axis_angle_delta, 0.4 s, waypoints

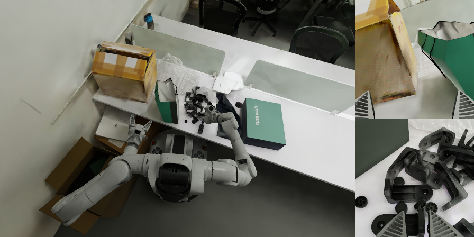R 516 -145 39, 44 48 -76, 73 -68 -1, 31. L 373 261 200, 94 0 -34, -11 -95 -30, 119. Camera -178 -13 1317, 45 3 -89, 9 -100 2

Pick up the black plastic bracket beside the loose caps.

right position: 0.1 -0.4 -0.2; rotation: -0.69 -0.03 -0.72 0.7; gripper: 3.2
left gripper: 11.9
